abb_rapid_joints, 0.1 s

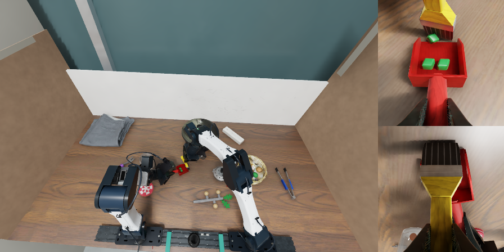R joints 34 133 116 -68 -23 108, 359 67 95, -14 37 -92, -96 -29 3, 17. L joints 0 97 27 15 44 44, 306 140 39, 43 -69 -59, -84 -54 1, 16. Camera -84 45 882, 67 1 -74, 5 -100 2
T_ROB_R: MoveAbsJ [33.9,133.0,116.2,-67.6,-22.7,108.3], vmax, fine, tool0;
T_ROB_R: g_MoveTo 16.7;
T_ROB_L: MoveAbsJ [0.3,96.7,27.0,14.8,44.2,43.8], vmax, fine, tool0;
T_ROB_L: g_MoveTo 15.9;

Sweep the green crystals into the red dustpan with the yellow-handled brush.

T_ROB_R: MoveAbsJ [34.1,133.2,116.4,-67.5,-21.4,108.4], vmax, fine, tool0;
T_ROB_R: g_MoveTo 1.3;
T_ROB_L: g_MoveTo 0.0;
